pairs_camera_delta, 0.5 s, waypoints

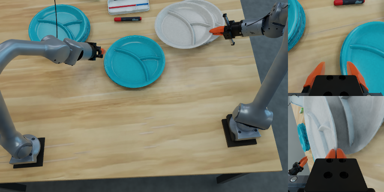R 288 -271 1093, -75 -6 66, 53 54 65, 2. L -192 -187 1083, 22 -17 96, 97 12 -20, 42. Camera 999, -2 -41 -91

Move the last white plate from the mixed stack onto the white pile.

R: position x=+54 y=-40 z=+38 rotation rx=+0.0 ry=+2.1 rz=+4.5 grip=-2 | L: position x=+0 y=+0 z=+0 rotation rx=-0.1 ry=-0.1 rz=+0.0 grip=+1
